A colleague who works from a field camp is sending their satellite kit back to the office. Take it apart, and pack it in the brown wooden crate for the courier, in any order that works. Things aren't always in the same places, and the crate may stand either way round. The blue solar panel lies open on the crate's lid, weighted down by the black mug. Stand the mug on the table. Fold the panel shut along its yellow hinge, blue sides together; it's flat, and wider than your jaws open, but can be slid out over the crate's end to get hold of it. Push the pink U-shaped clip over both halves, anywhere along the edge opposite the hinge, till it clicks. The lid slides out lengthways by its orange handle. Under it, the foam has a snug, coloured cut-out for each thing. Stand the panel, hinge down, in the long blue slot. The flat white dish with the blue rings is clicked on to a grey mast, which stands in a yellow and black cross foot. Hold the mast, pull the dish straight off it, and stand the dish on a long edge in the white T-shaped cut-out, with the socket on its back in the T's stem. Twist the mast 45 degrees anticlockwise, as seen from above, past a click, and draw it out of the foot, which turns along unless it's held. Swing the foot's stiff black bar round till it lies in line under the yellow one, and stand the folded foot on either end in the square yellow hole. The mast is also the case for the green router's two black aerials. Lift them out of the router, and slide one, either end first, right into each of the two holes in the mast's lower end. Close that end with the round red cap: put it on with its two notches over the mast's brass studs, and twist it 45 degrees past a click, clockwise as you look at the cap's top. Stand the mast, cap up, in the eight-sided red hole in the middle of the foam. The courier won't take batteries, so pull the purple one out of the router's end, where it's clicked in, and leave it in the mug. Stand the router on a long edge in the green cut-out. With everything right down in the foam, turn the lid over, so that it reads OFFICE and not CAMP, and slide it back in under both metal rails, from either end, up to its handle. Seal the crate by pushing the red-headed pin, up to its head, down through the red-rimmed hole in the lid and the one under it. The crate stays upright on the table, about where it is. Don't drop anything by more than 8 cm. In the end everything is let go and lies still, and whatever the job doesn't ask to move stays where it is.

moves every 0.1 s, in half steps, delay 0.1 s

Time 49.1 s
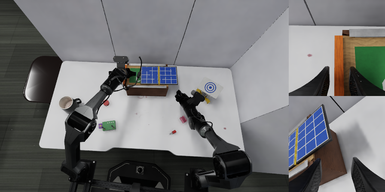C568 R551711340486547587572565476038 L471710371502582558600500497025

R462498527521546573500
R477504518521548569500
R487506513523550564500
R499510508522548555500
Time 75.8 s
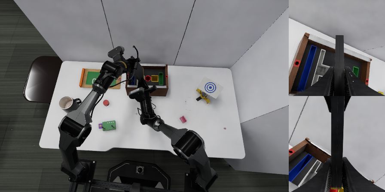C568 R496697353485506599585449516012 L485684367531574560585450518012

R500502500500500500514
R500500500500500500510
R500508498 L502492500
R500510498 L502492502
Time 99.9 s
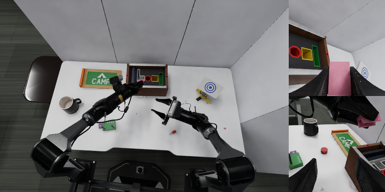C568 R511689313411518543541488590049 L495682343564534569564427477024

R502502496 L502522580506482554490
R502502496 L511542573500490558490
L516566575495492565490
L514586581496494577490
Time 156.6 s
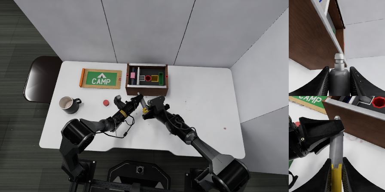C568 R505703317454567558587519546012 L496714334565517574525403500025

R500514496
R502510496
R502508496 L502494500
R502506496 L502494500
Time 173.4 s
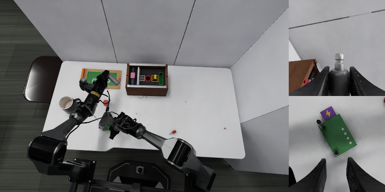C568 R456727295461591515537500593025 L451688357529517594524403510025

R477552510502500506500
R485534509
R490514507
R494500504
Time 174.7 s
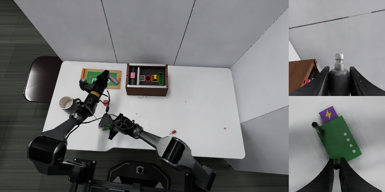C568 R453734296459590516536500593007 L451688357529517594524403510025

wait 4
R500486500 L474536500479484494490
R502474500 L446572498459470487490
R502466500 L436594503441462482490
R502458500 L440600506432460479490
R504438506502504502494 L465600511430472475490
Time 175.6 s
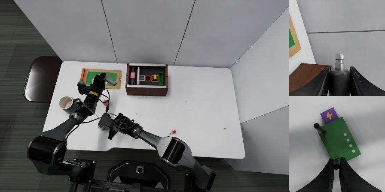C568 R453732295460590515536501593007 L444698357516535592513407533025

R507424512502506504494 L487606509428484473490
R515408535505516510494 L516610497428504469490
R522400557507524516494 L535610483429516465490
R538392583508534523494 L553608460434530455490
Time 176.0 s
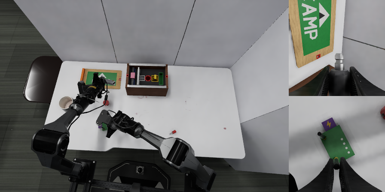C568 R453719299456588519541501591007 L442715358518569570495429571025

R547388599510540527494 L562604441440534446490
R554386604510542531494 L564588419449534440490
R556386604513544533494 L565572407455528435490
R549404589512536529494 L565544401465520428490
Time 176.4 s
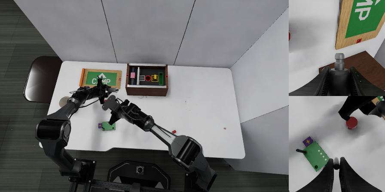C568 R460704313450581531558504581007 L449729349545577546491453588025

R542422573512532525494 L563526397468512422490
R526454552509522519494 L545508430480506443490
R515478539507516516494 L526498466490504469490
R504504526505508508494 L513496489497502486490
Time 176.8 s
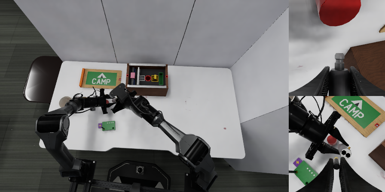C568 R465694324447573543569509571007 L456734335571563531484471594025

R497520516504504504494 L510498493497502492490
R497518510 L508500493497502492490
R501518508 L508500493495502492490
R502512506 L508500493498502494490
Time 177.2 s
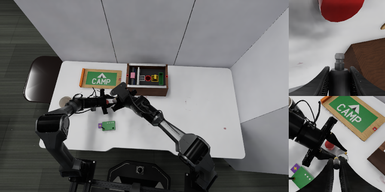C568 R465695326446571545570509570007 L457733334572562531483472594025

R502506504 L504500496
R502506504
R502506504
R502506504
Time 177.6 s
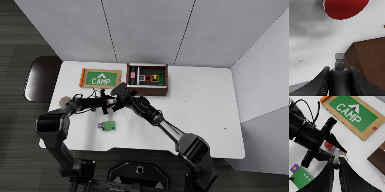C568 R465695326446571546571509570007 L458733334574560530483473595025

R500504502
hold
hold
hold
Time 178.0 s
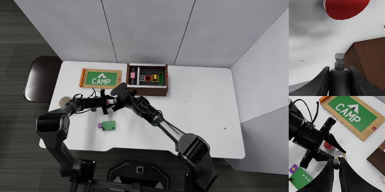C568 R465696326446570546571509570007 L458733334574560530483473595025

hold
R504502500
R508502499
R512502497
R514498497
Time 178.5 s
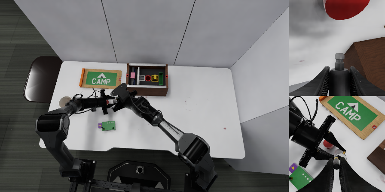C568 R466698326447571546571509570007 L458733334574560530483473595025

R510490499
R506482502
R502478502
R502480500
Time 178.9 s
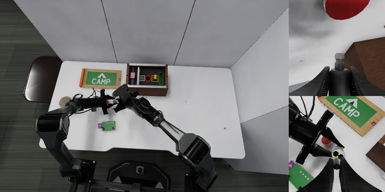C568 R467699326447572545571508569007 L458733334574560530483473595025

R502480500
R502480500
R502484500
R500490500
hold
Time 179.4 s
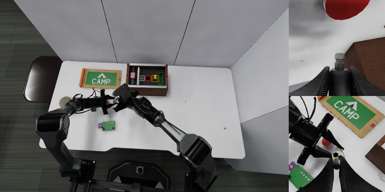C568 R467697326446571546571508570007 L458733334574560530483473595025

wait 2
R496504498
R492508499
R492508499
R490510497
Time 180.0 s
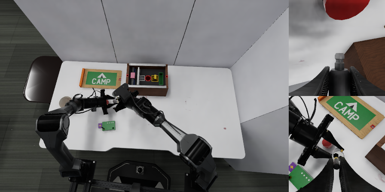C568 R467697326446570546571509570007 L458733334574560530483473595025

R490512497
R490516497
R492518499
R492522499
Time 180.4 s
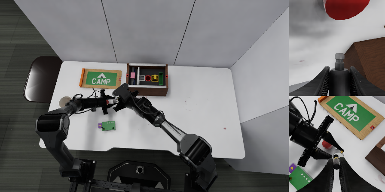C568 R467696326446570547571509570007 L458733334574560530483473595025

R492524499
R492526499
R492528499
R490530499
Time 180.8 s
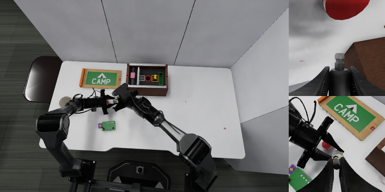C568 R466697327445569547571509570007 L458733334574560530483473595025

R488532499
R488534499
R488534499
R488534499
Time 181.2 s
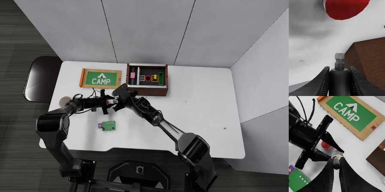C568 R466700327446569547571509570007 L458733334574560530483473595025

R488534499
R488536499
R488538501
R488536499
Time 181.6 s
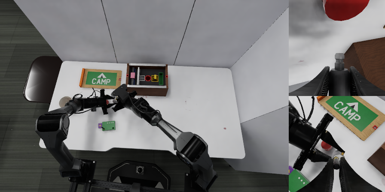C568 R464702328446569547571509570007 L457733334574560531483473595025

R488534499
R488534499
R488534501
R488534499
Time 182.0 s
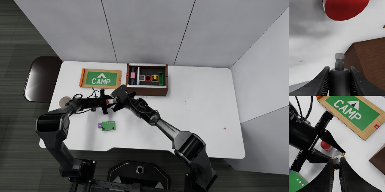C568 R463705328446570547571509570007 L457733334574560531483473595025

R488534499
R490530499
R492524499
R494520496
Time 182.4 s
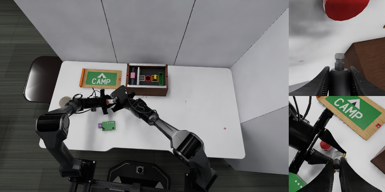C568 R462708329446570547571509570007 L457733334574560531483473595025

R494518496
R494518496
R494518496
R496514496
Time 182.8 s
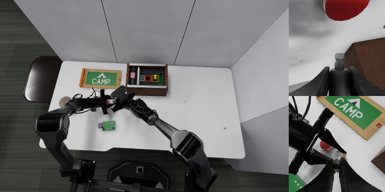C568 R462709329446570547572509569007 L457733334574560531483473595025

R496512496
R498510496
R498510496
R500508496
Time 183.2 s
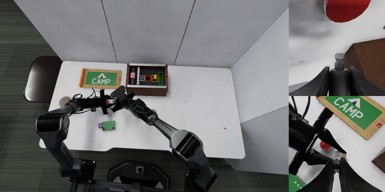C568 R462709329446570547572509569007 L457734334574560531483473595025

R500508496
R500508496
R500506498
R500500500500500500494
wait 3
R500500500500500500516
R500500500500500500516
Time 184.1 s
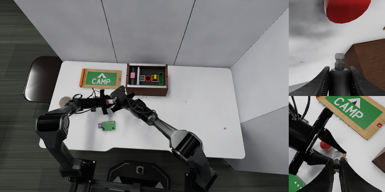C568 R462709329446570547572509569010 L457734334573561531483473595025

R500500500500500500511
R504490504
R506486506
R504486506
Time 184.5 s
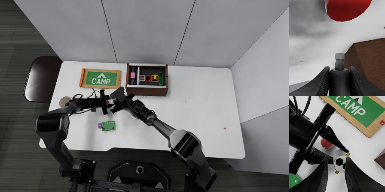C568 R461711328446571546571509570021 L457733334574560530483473595025

R508474501
R512460499
R507462483502496500500
R502472468500492496500
R488492447497484492500
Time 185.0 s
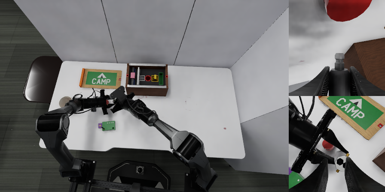C568 R462707327446570546571509570021 L457733334574560530483473595025

R475508430497478488500
R461528405497468486500
R452540389497464484500
R451548387497462484505
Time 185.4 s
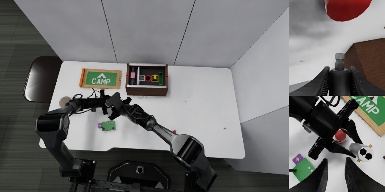C568 R458709316445574539561504579021 L457733334574560530483473595025

R452552389497464484505
R459558403497466484500
R463566410495470484500
R468570442495480488500
